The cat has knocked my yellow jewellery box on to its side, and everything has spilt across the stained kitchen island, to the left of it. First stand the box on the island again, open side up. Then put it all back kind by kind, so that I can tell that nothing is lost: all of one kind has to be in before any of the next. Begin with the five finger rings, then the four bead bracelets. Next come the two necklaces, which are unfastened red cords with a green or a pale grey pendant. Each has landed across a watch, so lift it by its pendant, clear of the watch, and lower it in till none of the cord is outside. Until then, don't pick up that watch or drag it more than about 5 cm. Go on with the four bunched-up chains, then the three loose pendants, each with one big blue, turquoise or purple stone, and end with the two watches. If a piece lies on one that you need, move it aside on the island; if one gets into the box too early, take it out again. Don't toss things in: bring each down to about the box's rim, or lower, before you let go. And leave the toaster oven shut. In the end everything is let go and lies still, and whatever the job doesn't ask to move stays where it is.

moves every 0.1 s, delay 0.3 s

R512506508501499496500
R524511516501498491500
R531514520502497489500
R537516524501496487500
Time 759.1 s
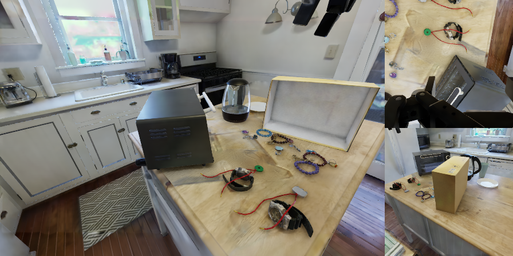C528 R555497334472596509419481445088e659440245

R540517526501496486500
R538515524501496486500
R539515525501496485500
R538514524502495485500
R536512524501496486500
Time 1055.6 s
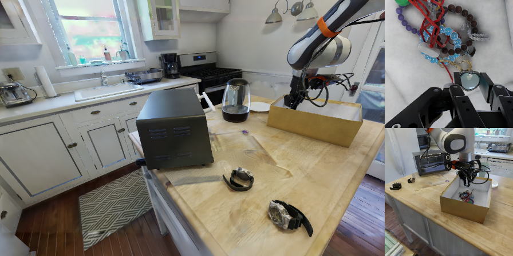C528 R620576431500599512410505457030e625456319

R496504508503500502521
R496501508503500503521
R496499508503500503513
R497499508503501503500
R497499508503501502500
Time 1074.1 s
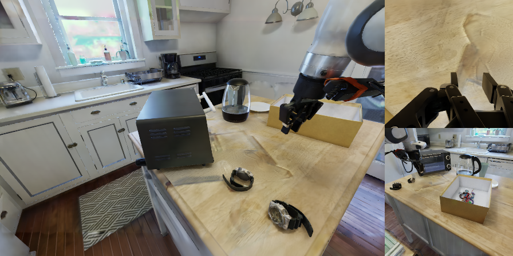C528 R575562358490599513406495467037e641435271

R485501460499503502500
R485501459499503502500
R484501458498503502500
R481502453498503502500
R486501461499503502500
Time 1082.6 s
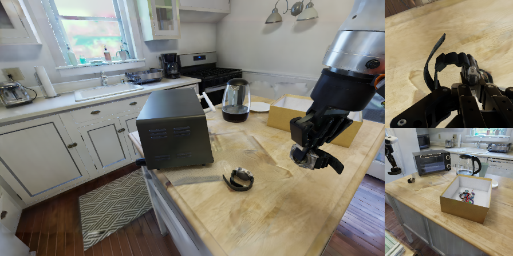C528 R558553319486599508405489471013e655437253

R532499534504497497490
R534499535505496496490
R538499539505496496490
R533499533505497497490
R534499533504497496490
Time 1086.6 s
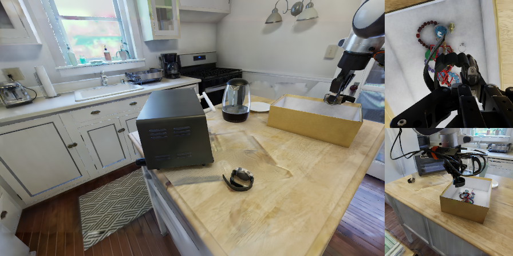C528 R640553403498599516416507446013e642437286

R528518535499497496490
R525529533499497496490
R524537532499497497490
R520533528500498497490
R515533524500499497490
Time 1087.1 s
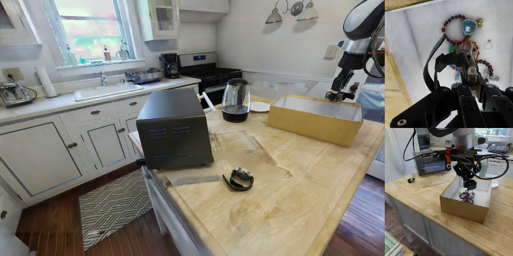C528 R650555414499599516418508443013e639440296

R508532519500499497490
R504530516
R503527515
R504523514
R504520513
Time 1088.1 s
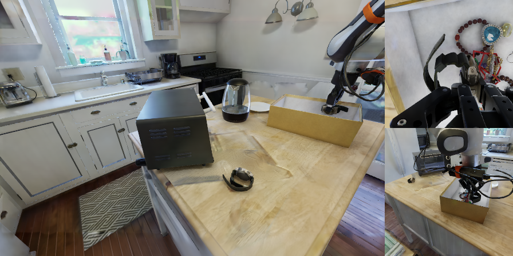C528 R655571419501599512419508441013e634448311

R503511511502499499524
R503509511502499499524
R503507511502499499523
R503507511502500499514
R503507510
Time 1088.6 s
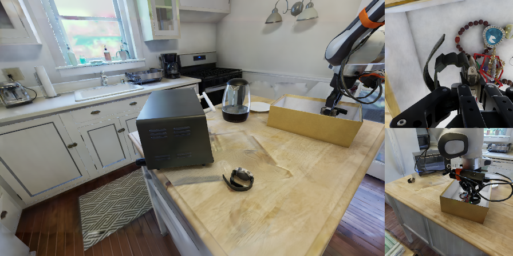C528 R655574419501599511419507441019e633449313

R503507508
R502506506
R501503504
hold
hold
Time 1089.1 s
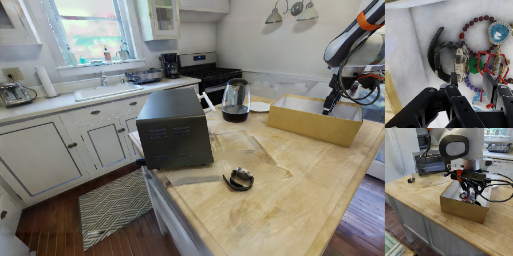C528 R656575421501599513420509441037e633450314

R499498499
R499499498
R499499498
R499499498
R499499498
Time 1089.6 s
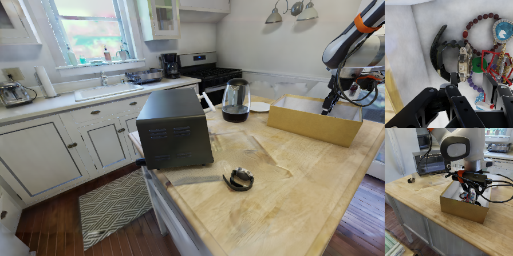C528 R656576422502599513420509441037e633450315

R499499498
R499499498
R499499498
R499499498
R499499498
R499499498
R499499498
R499499498
R499499498
R499499498
R499500498
R500500498
R494478495501500500500
R489456492503500500500
R474446482502498500500
R463444469501497500500
R459461462500497500500
R460479460499497500500
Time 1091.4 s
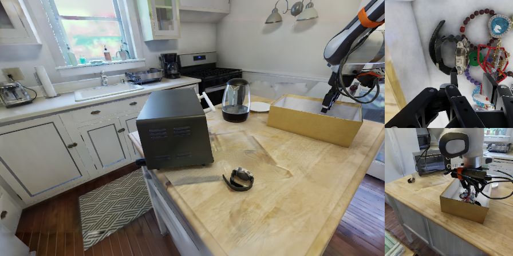C528 R654570422501599515420510441037e634448311

R464492461499497499500
R478499472498498498500
R478500475499498498500
R475500477500498498500
R469499475501497498500
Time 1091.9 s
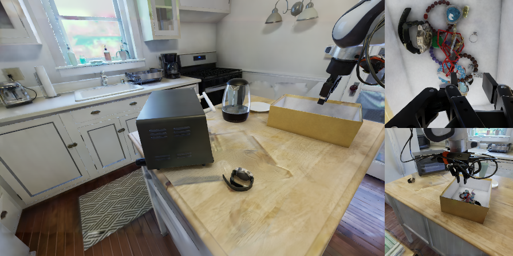C528 R637558411497599516423508437037e637440295

R476498481501498498500
R474498481502498498500
R473498481502498499500
R469499478502498499500
R476499483
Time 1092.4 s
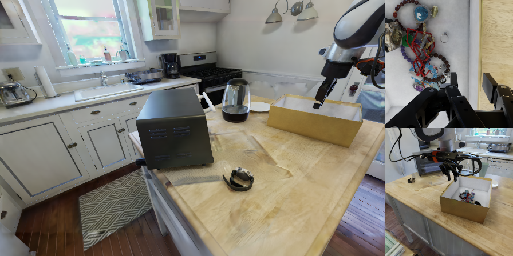C528 R626559401496599514425506434037e638438289

R475499483502498498500
R474499482502498498500
R468500479502497499500
R476500485502498499500
R475500484502498499500
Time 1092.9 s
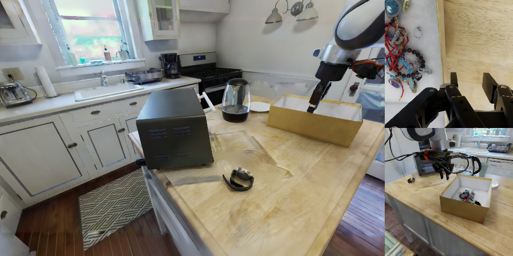C528 R614559393495599513428505431037e640436284

R474500483502498499500
R468501480502498499500
R475500485502498499500
R473500485502498499500
R472501484502498499500
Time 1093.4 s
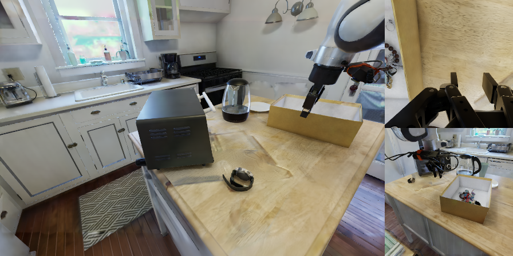C528 R603560384493599513430504428037e640436280

R467501481502498499500
R475501486502498499500
R474501485502498499500
R472501484502498499500
R467501481502498500500
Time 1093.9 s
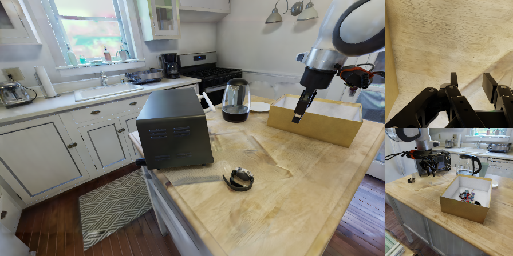C528 R589561375492599512434503425037e640435277

R473501486
R472501485502498500500
R470501484
R464502481501498500500
R471501486
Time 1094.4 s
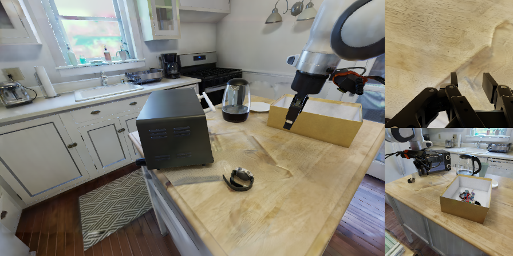C528 R579561367491599511436503423037e639435276

R470502486501498501500
R468503485
R462504481501498501500
R468504485
R466506485500499501500
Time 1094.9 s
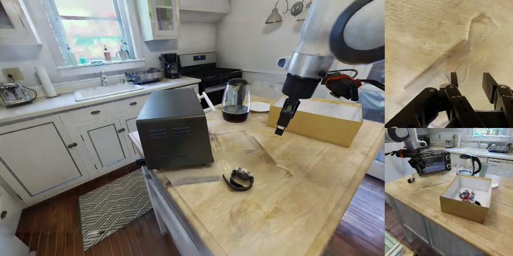C528 R568562360490599511440503420037e637435275

R464507485499499501500
R459507482499499501500
R466506488
R463508488500500501500
R460511488499500501500
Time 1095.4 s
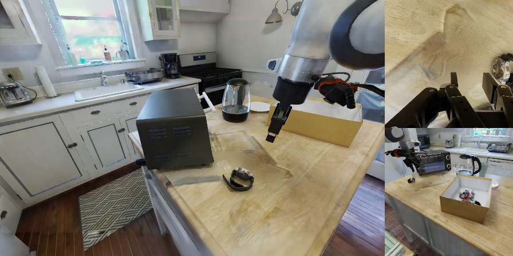C528 R557562351489599510443502418037e636435274

R455513485
R462512490499500501500
R468524494499501499500
R474535498498501498500
R476542500497502498500
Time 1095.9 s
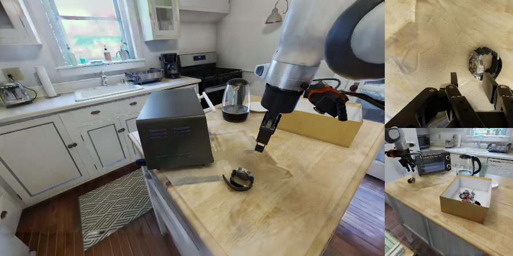C528 R546564342487599509445501416037e631436276

R479536502498501498500
R483532504497502497500
R486528506497502496500
R487526507497502496500
R488525506497502495500
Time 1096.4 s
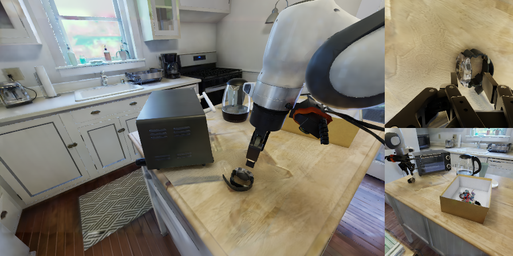C528 R540574338490599507446500416037e623438281

R489520506497501496500
R491518505497501496500
R492516505497501496500
R493515504497501496500
R493515504497501496500
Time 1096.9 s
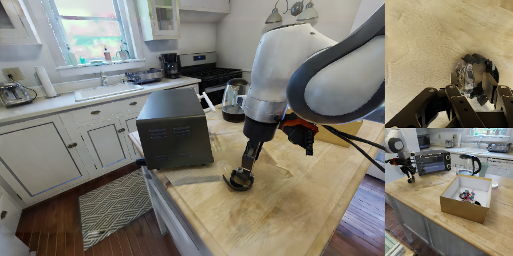C528 R539581339493600504446500416037e616441285

R493515504497501495500
R493513504498501496500
R493511504498501496500
R493510504498501497500
R494509504498501497500
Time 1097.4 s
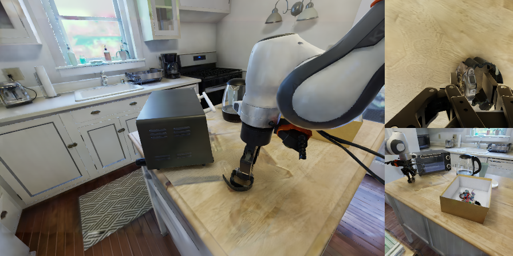C528 R539585339497600502446499416037e613442288

R494509504498501497500
R494508504499501497500
R494506504
R494506504
R495505504
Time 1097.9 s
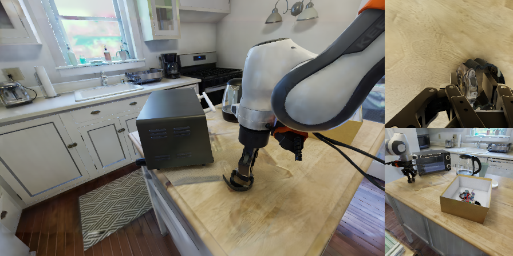C528 R539587339498600501446499416037e611443289

R495505504
R495505504
R496504503
R499503503
R501501502
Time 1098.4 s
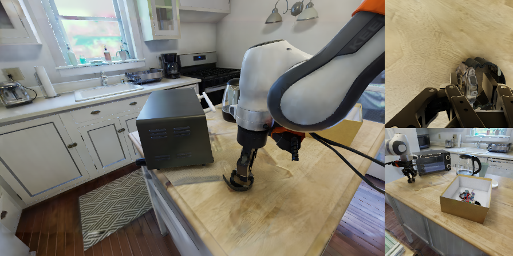C528 R538587339499600500445499416037e610444289

R502499502
R502498501
R502498501
R502498501
R502498500
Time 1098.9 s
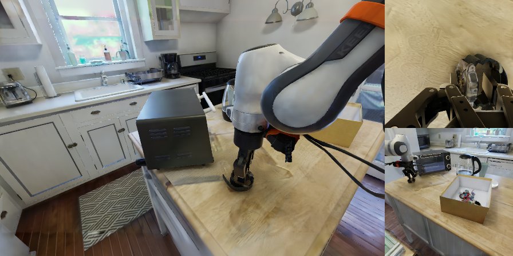C528 R537589339500600500445500416037e609445291

R502498500
R502498500
R502498499
R501498499
R501498499
R501499499
R502499499
R502500498
R502500498
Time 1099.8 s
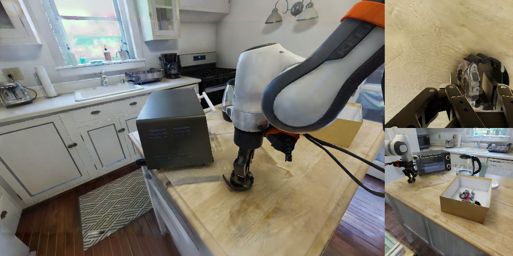C528 R537588340500600500445500416037e609445290

R501500499
hold
hold
hold
R500500500500500501463
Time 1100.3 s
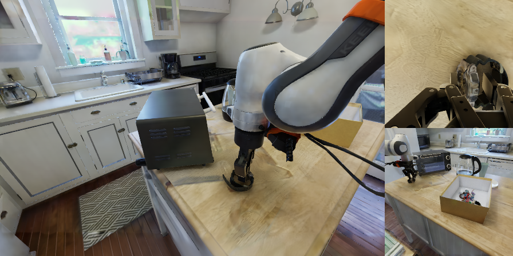C528 R537588340500600500445500416037e609445290

R500500500500500501463
R500500500500500501467
R499501500500500501477
R498502499499500501484
R498501499500500501485
R498501499500500501485
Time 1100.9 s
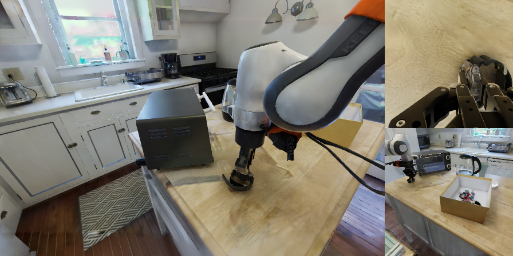C528 R538588340500600500445500417016e609444290

R498501499500500501485
R498501499
R498501499
R498501499
R498501499
R498482500503500505490
R498463500506500509490
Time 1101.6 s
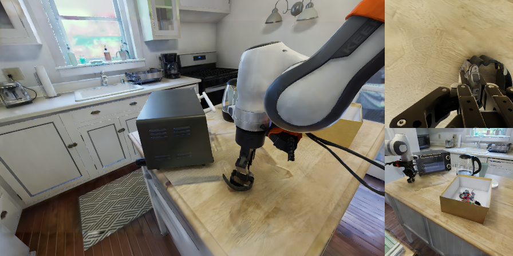C528 R538588340500600500445500417015e610444290

R504445504507500511490
R511434507507500510490
R521431513505500507490
R529434520504500503490
R535439524
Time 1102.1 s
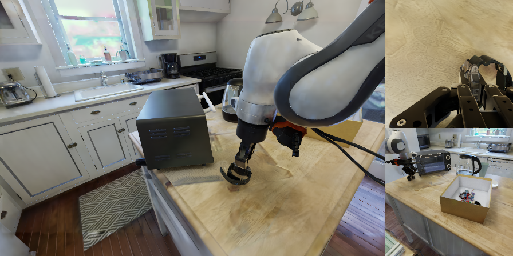C528 R536580341492600506445500416014e615442286

R536442526
R528459518
R518475511
R510488505
R506496502
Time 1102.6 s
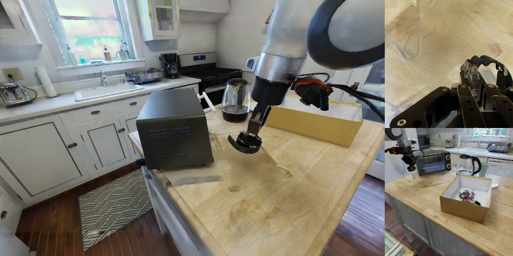C528 R543558348486598511445502417014e630436277

R506498502
R506498503
R504497504
R503496504
R501496504
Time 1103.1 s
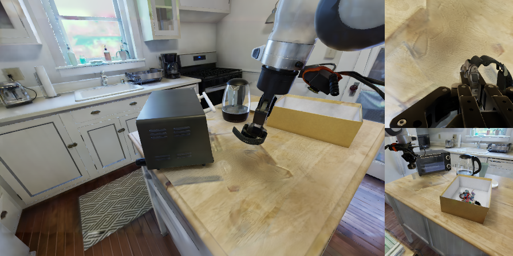C528 R545554349487599511445502417014e634435274

R500497502
R499498501
hold
hold
hold
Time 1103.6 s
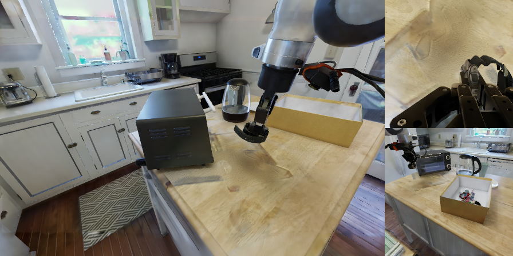C528 R546554350488599510445502416014e634435274

hold
R510501510
R520501521501500499490
R530501531
R527501528
R528501529501500499490
R528500529502500498490
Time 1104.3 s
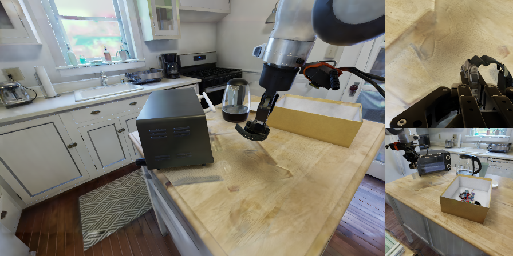C528 R549553353488599510445502417014e634435275

R530500533
R525501528
R526502530
R527503532502499497490
R530503536502499497490
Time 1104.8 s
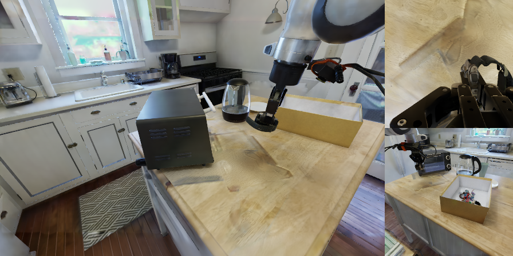C528 R561553364489599511444503417014e636435276

R525504531502500497490
R526505533501500497490
R527505534501499496490
R530505538501499496490
R525505533501499497490
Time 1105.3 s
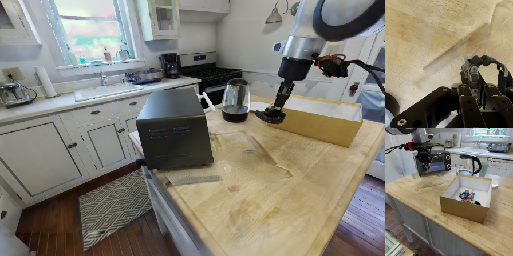C528 R571552375489599512444504417013e636436278

R526505534501499497490
R526505534501499497490
R529505537501500497490
R523505532
R524506533
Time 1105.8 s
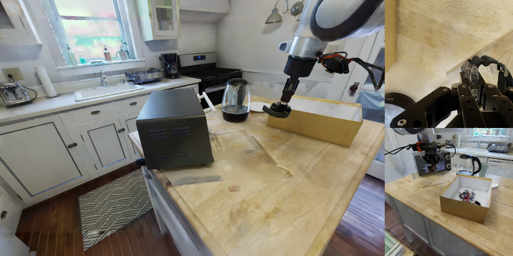C528 R583552387492599514444507417013e635436283

R524506535500500498490
R528506538
R523505533
R524506534500500497490
R525506536
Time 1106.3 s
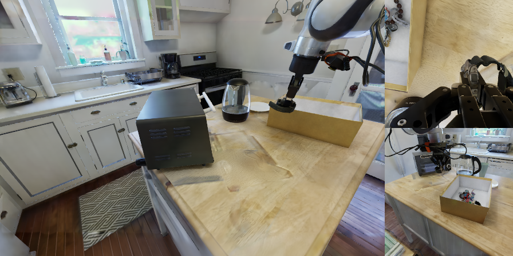C528 R593552397493599514444508417013e634437287

R528506539
R523506534
R525506535500500498490
R526506537
R529506540500500497490
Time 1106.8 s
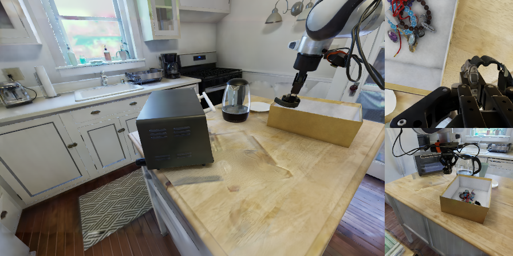C528 R603552408495599515444509417014e632439293

R524507535
R525507536
R525508537
R529507540
R525507535500500498490
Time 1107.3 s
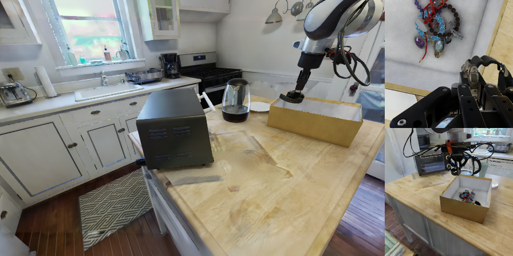C528 R614552419496599515444510418014e631442300

R526508537
R526510538
R529510541500500498490
R525510536
R523521534
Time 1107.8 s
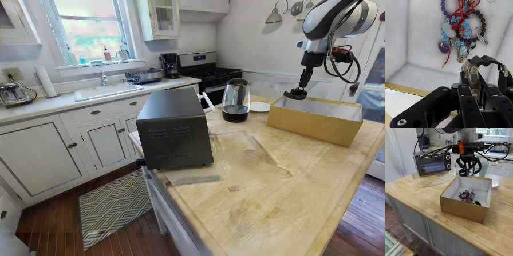C528 R624552430497599515444511418013e630447308

R519532531500500498490
R518540530
R514536526
R508536522
R502533517501500499490
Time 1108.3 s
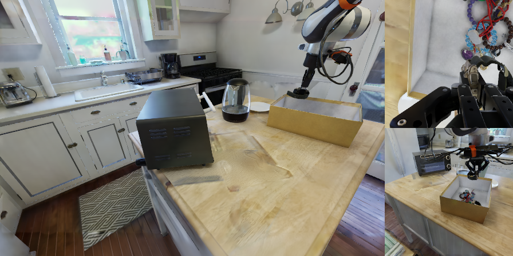C528 R634556440498599515444511418013e630453317

R499531514
R498528512
R499525511501500499490
R499521510
R499519510
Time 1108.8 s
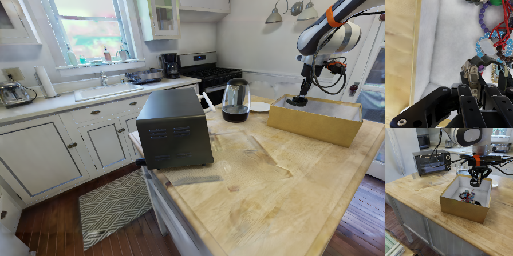C528 R637567443499599512445510417013e630459324

R499518510
R499517510
R500518510
R500516510
R499513509502500500527
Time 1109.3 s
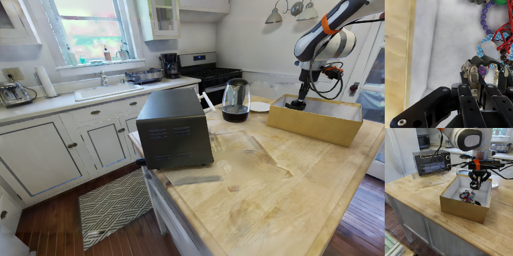C528 R637572443500599511445509417013e629461326

R499510509502500500527
R499508509502500500526
R499508508502500500516
R499509507502500500507
R499509506
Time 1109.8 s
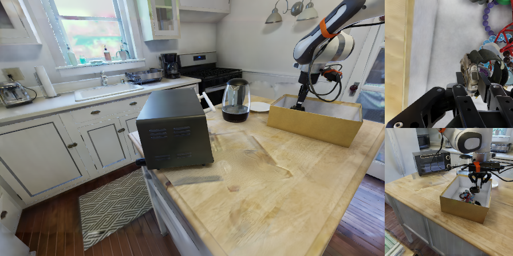C528 R637574444500599511445509417028e629462327

R499507505
R500504503
hold
hold
R500498500
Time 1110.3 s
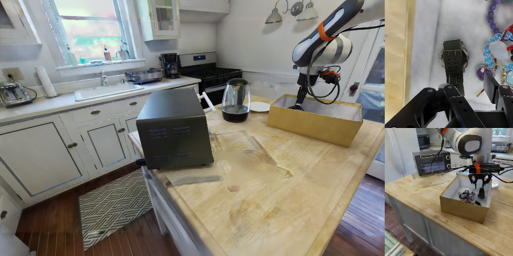C528 R637576446500599513445510417040e629464328

R499498499
R499499498
R499499498
R500499498
R500499498
R500499498
R500499498
R500499498
R500499498
R500499498
R500499498
R500499498
R500499498
R500499498
R500475498501500501500
R500452498503500501500
R501432491502503501500
R504422481500505500500
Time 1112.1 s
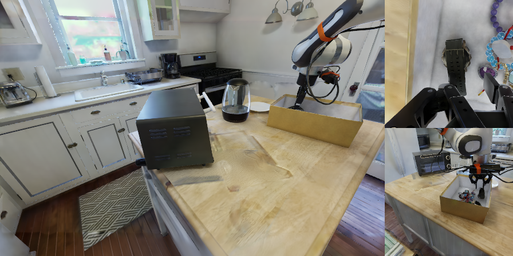C528 R637575447500599514445511417040e630462327

R508425464499510500540
R511433451499513499540
R512443439498515499540
R512450432498516499535
R512452428498516500526
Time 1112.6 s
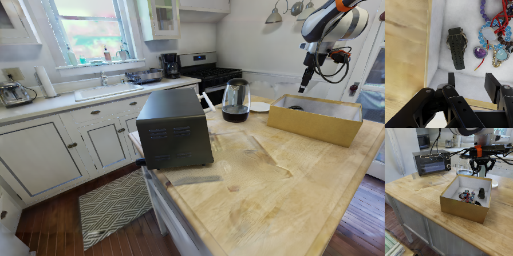C528 R637551444497599517440511421048e632454318

R512453427498516500517
R509468445499512500507
R506483464499507499500
R504496481499504498500
R504504492499502497500
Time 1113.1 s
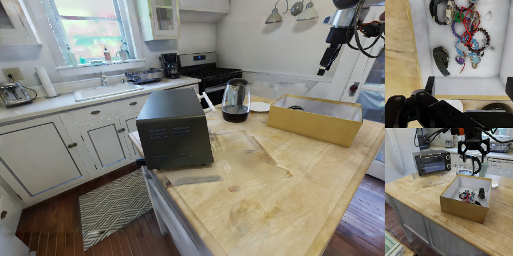C528 R640531424498599516426509434089e638441298

R505506498499501496500
R505504500500501496500
R505502502500501497500
R503500503
R502500503
